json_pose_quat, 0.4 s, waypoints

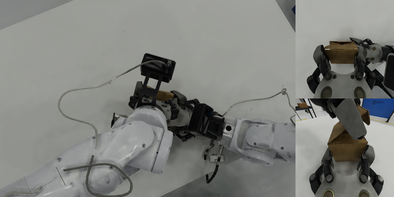R 371 -83 44, 70 70 -10, 71 -71 -1, 90. L 402 -71 107, 43 -41 -81, -67 -74 2, 82. Camera 222 36 908, 22 -11 -97, -44 -90 0
{"right": {"position": [0.371, -0.083, 0.044], "rotation": [0.260, -0.686, -0.280, -0.620], "gripper": 0.090}, "left": {"position": [0.402, -0.071, 0.107], "rotation": [0.119, 0.887, -0.342, 0.285], "gripper": 0.082}}

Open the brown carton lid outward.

{"right": {"position": [0.369, -0.081, 0.044], "rotation": [0.263, -0.685, -0.280, -0.619], "gripper": 0.085}, "left": {"position": [0.393, -0.063, 0.119], "rotation": [0.170, 0.837, -0.319, 0.411], "gripper": 0.078}}
